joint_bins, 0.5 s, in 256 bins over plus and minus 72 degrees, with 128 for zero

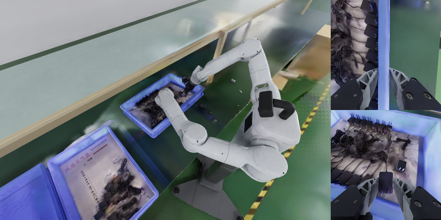R joints 48 -45 -75 -102 151 24 -24, 486 -310 148, 38 -1 -92, -9 -100 -3, 32. L joints 1 -88 7 -45 -16 21 -83, 505 -37 134, -11 -15 -98, -94 34 5, 23. Camera 286 514 999, 26 -55 -79, -91 -41 -1

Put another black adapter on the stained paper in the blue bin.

103 125 142 141 146 116 112 0 128 128 128 128 128 128 128 0
